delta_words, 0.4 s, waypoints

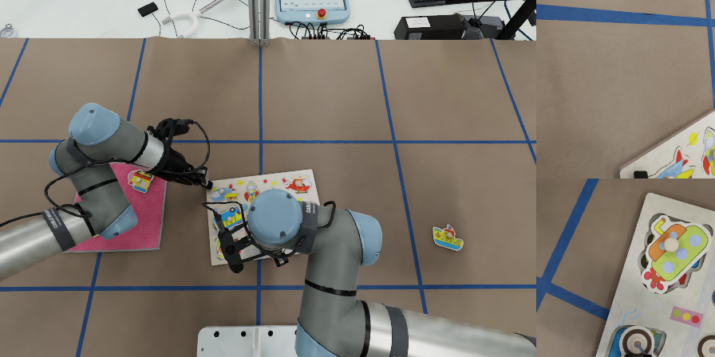R 11 672 83, 0 100 1, -42 0 91, 12. L -154 673 231, 52 85 -8, 84 -53 -13, 0. Camera 692, 1 94 35, 100 -1 0

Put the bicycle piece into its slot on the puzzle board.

R left 3 up 37 away 16 ccw 3 close 12 L right 0 close 1
